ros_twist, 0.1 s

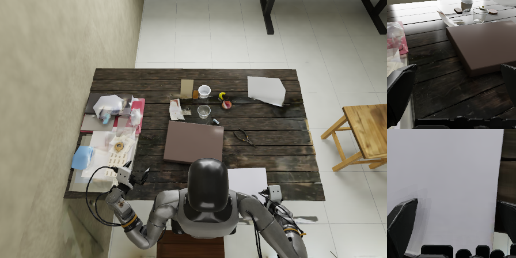R 84 -260 22, 60 24 -76, 15 -97 -18, 82. L 163 281 152, 89 -36 -28, -36 -93 4, 82. Camera -144 48 1091, 46 1 -89, 3 -100 1

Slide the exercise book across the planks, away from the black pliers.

right_twist: {linear: {x: -0.024, y: 0.059, z: 0.003}, angular: {x: 0.01, y: -0.16, z: -0.56}}
right_gripper: {position: 0.082}
left_twist: {linear: {x: 0.000, y: 0.000, z: 0.000}, angular: {x: 0.00, y: 0.00, z: 0.00}}
left_gripper: {position: 0.082}
